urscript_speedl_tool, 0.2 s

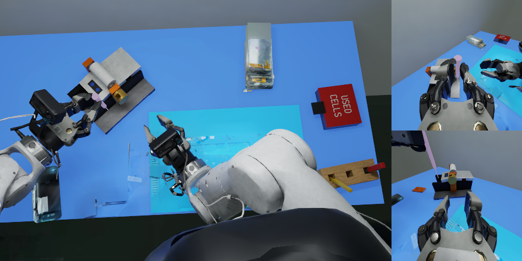R -109 897 252, -63 6 77, 78 0 63, 35. L -230 796 273, 67 15 73, 73 4 -68, 9. Camera 1005, 0 97 25, 100 0 0

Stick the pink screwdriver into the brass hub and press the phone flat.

speedl(in_tool([0.000, 0.000, 0.000, 0.00, 0.00, 0.00]), a=5) # right
rq_move(180) # right
speedl(in_tool([0.060, -0.021, 0.048, -0.04, 0.62, 0.10]), a=5) # left
rq_move(255) # left
